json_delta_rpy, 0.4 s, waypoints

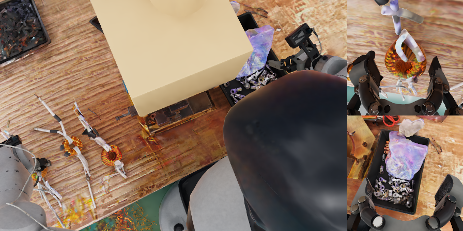R 353 -345 222, 77 22 -60, 25 -97 -3, 121. L 379 567 25, 1 15 -99, 10 -98 -15, 91. Camera 147 136 1174, 17 -8 -98, -44 -90 0

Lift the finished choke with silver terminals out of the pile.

{"left": {"position": {"x": -0.2, "y": -18.6, "z": 73.2}, "rotation": {"roll": -0.2, "pitch": 0.0, "yaw": 0.0}, "grip": 0.77}}
